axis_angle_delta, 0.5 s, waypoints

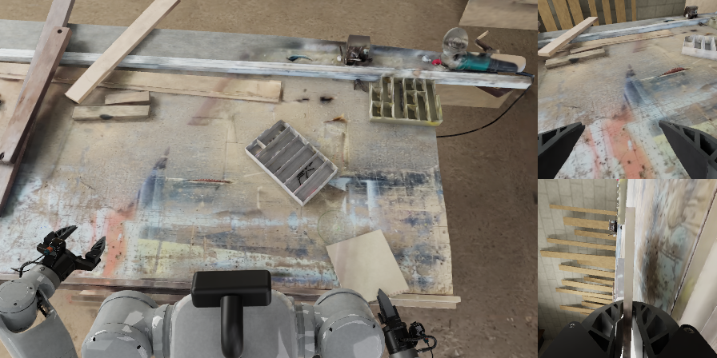R 105 -382 53, 97 21 -14, -13 -5 -99, 7. L 258 412 177, 77 -28 -57, -36 -93 -3, 79. Camera -27 -46 1275, 37 -2 -93, -2 -100 2

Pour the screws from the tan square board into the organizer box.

right position: -2.1 0.9 -0.5; rotation: 0.55 0.20 -0.81 2.8; gripper: 0.0
